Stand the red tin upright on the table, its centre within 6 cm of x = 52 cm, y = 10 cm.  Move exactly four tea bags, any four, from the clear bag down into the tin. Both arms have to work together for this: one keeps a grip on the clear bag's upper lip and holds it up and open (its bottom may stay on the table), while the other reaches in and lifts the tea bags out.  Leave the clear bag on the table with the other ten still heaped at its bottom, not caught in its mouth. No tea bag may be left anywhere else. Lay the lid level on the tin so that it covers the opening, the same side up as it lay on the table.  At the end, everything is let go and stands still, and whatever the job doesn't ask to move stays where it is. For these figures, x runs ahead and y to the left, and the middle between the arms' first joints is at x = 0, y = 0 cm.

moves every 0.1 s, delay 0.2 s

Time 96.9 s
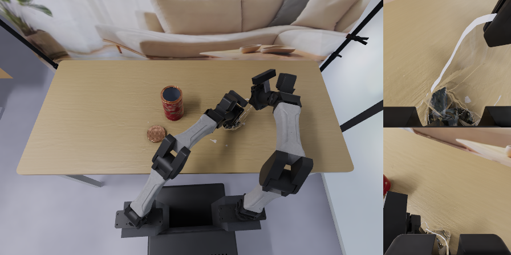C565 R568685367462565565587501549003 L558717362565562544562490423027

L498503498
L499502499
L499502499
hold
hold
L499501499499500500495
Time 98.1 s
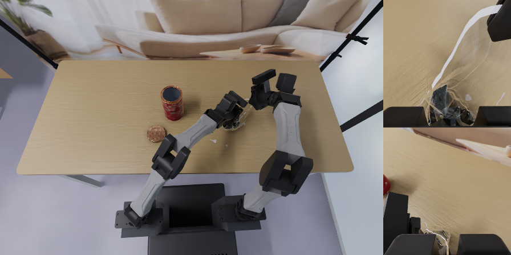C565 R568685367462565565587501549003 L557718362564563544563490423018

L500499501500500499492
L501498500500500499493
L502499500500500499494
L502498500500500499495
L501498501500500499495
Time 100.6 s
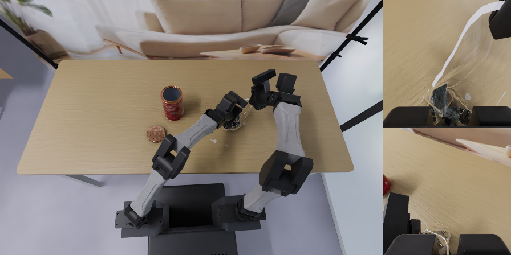C565 R568685367462565565587501549003 L557718362564564543563489423012

L478400494509499498500
L468389492510499500500
L460384493511499502500
L449389501512496503500
L439400508512493504500
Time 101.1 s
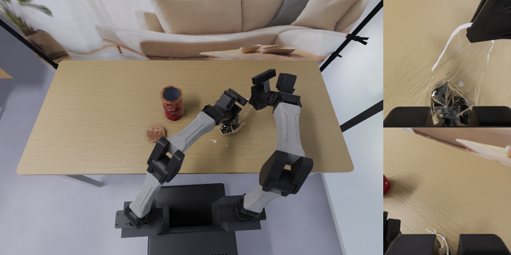C565 R568685367462565565587501549003 L551707355559570539564488424012

L428418522510486503500
L420430533510481503500
L415436540510478502500
L413435541511476501500
L414431536513475500500
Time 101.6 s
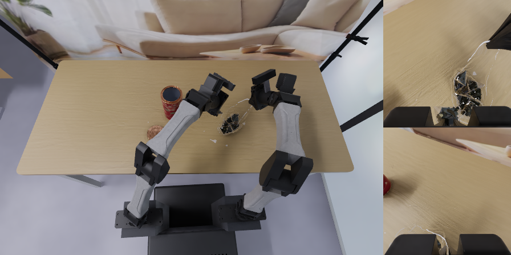C565 R568685367462565565587501549003 L528687359549575544573491432012

L415430531514475499500
L422433522513477499500
L427432517514478499500
L441439514514481499500
L450448512512484500500
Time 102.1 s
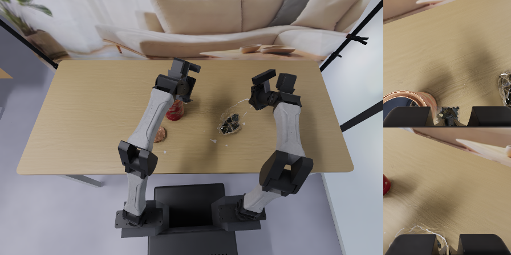C565 R568685367462565565587501549003 L496681371530579553590494457012

L464464511510488501500
L475476514508491502500
L486486513507494502500
L492489513507496502500
L493487513508497502500
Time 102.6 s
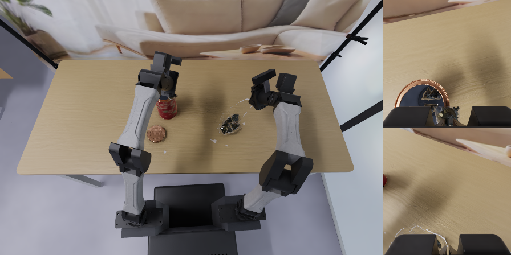C565 R568685367462565565587501549003 L481678373521581555595495471012

L493486513508497502500
L493486513508497502500
L492486513508497502500
L492486512508497502500
L492486512508497502500
L493486511508497502500
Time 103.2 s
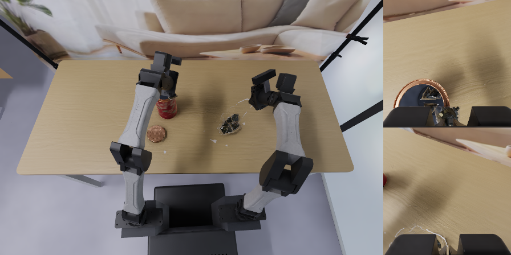C565 R568685367462565565587501549003 L481678373521581555596495471011

L494487511508497501500
L496487510507498500500
L498488508506499499500
L500489506505500499500
L502490503504501499500
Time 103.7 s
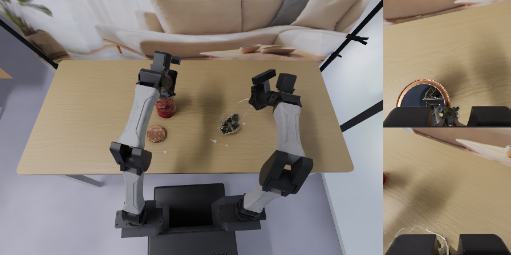C565 R568685367462565565587501549003 L479678375517580558597498474011

L503491501503501499500
L503492499
L502493498
L502494497
L502494497
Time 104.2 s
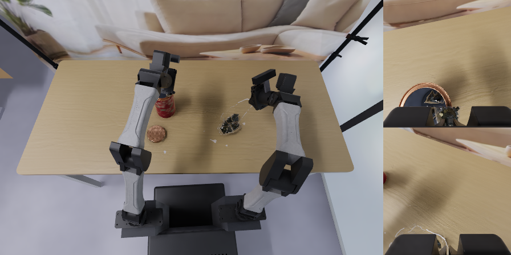C565 R568685367462565565587501549003 L479677377516578560597499475011

L502494497
L502494497
L502494497
L502494498
L501495498
L501497498
L500500498
L500502498
L500503499
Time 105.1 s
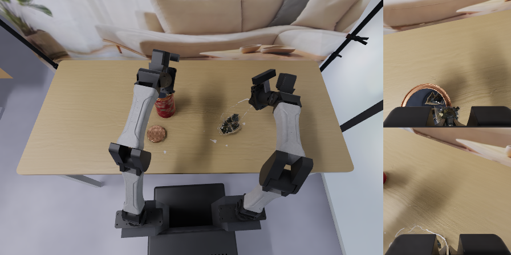C565 R568685367462565565587501549003 L479675377517577562597499475011

L500503499
L499503499
L499503499
L500503498
L500503498
L500503499
L494502501499499500500
L488501504499498500500
L478500508500495500500
L468499512500493500500
L469505511498493500500
L476507509498495500500
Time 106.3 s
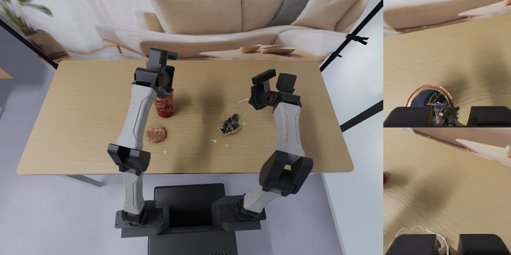C565 R568685367462565565587501549003 L476672378516576564597499477011

L489516506496498501500
L497523503494500501500
L500523503493500501500
L500523503494500501500
L500523503494500501500
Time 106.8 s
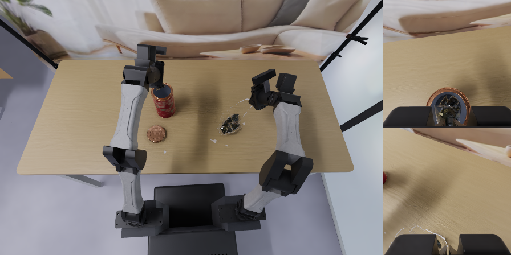C565 R568685367462565565587501549003 L468667379513573567598499483011

L500524502494500501500
L500524502494500501500
L500521502494500501500
L500514502496500500500
L500504500
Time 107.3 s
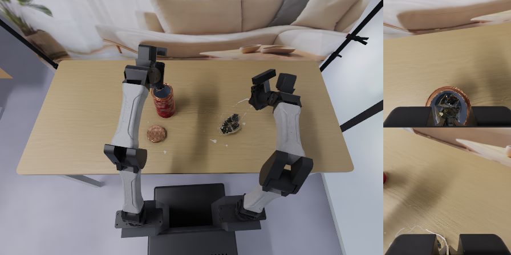C565 R568685367462565565587501549003 L469671380512575565598499483011

L499493499
L500488500503500499500
L499488500503500499500
L500489500503500499500
L500490500
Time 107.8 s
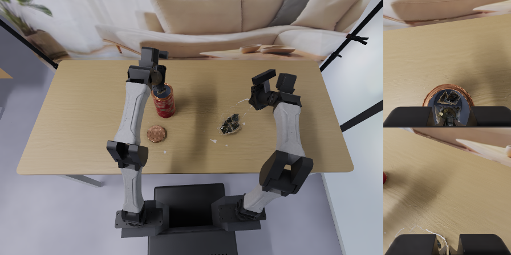C565 R568685367462565565587501549003 L469676380512578561598499483011

L500491499
L500491499
L500492499
L500492499
L500499501501500500500
L500506502499500500500
L500520504496500501500
L501533507493500502500
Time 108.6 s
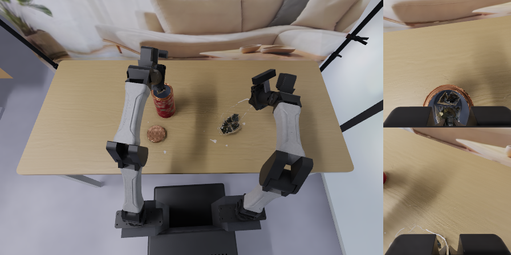C565 R568685367462565565587501549003 L469675380512578562598499483011

L501544508491500502500
L502555509488500503500
L501558508488500503500
L501555507488500503500
L501543505491500502500
L501534504493500502505
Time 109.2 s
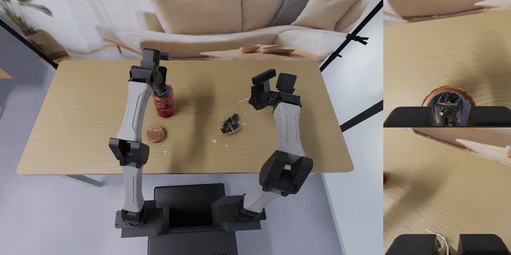C565 R568685367462565565587501549003 L469682382511581558598499483011

L500530503494500502500
L500529503494500502500
L500529503494500502500
L500529503494500502500
L500527503494500501500
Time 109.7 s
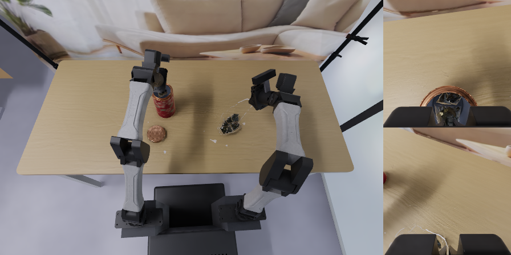C565 R568685367462565565587501549003 L469684382511582556598499483010

L500520502496500501500
L500510501
hold
L500496501
L500496501
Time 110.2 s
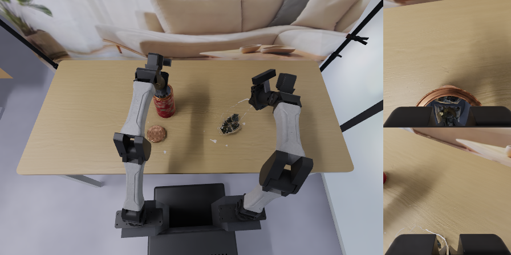C565 R568685367462565565587501549003 L469692382510585551598499483010

L500496501
L500495502502500500495
L500494502502500500495
L500493502
L500494502
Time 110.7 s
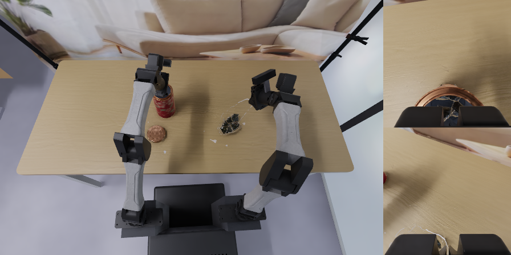C565 R568685367462565565587501549003 L469693382510586550599499483000

L500494502
L500494502502500500505
R500500500500500500531 L500494502502500500528
R500500500500500500531 L500494502502500500528
R500500500500500500520 L500494502502500500520
L500497500
hold
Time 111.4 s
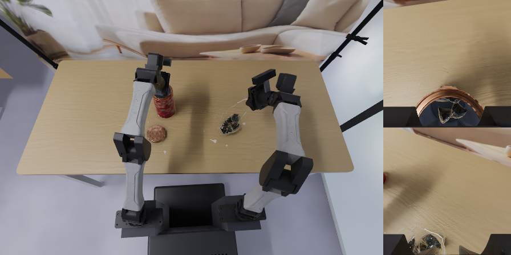C565 R568685367462565565587501549035 L469692383510585552598499483028

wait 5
R501496496 L500493498501500499500
R502491493502500500500 L500487498502500499500
R505480483504500499500 L499470495506500499500
R507469474507500498500 L498453493510500498500
R502461467509499496500 L496442488512497497500
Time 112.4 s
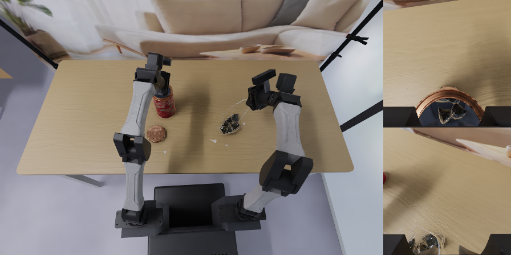C565 R567685367462565565587501549034 L469691383510585552598499483028

R497460465509497495500 L494440485513495496500
R477469465506493492500 L488458482509488495500
R462480466502491490500 L483478483505481493500
R447488459500488487500 L475499481502470489500
R440490453499487483500 L468510478502461486500
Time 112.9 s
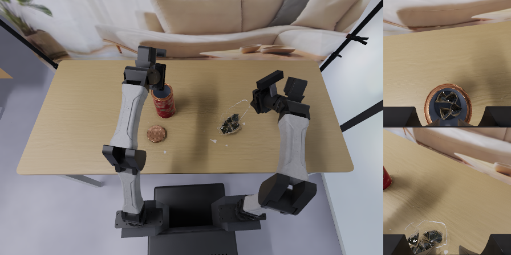C565 R566672358464559572586490551034 L468670377512575565599498485028

R447494451501487479500 L464515473505456484500
R455497454503489477500 L464511472510454483500
R461510468506491475500 L468512478512457485500
R464520481509492474500 L472517484512460486500
R463528499513494474500 L479531495507468489500
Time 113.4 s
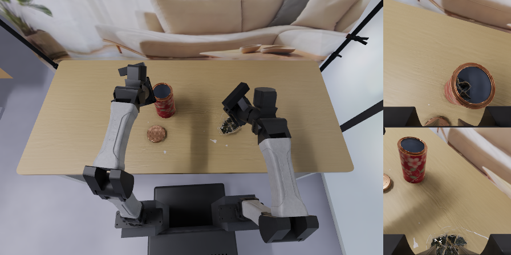C565 R539666341459561567567471568034 L456675362493575566595485527028

R462526515519496476500 L483547499501473492500
R459520520524499480500 L489558506494481496500
R456516520528500483500 L493565508489487498500
R455516512529501487500 L495571509485491500500
R454516503529502489500 L495580505482493501500
